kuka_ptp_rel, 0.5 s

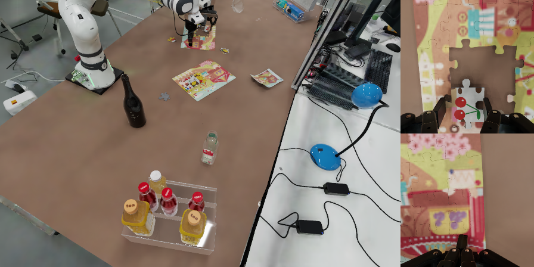R joints 61 34 4 -112 -5 148 48, 260 33 16, 0 1 -100, 34 -94 -1, 0. L joints -28 11 -13 -158 21 168 7, 272 265 17, 1 2 -100, -92 -39 -1, 56. Camera 851 -1140 873, -20 53 -82, 90 44 6

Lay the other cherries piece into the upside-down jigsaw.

R: GRIP(0.4)
L: PTP_REL {A1 -0.07, A2 0.04, A3 0.11, A4 -0.08, A5 0.04, A6 0.10, A7 -0.01}
L: GRIP(46.4)
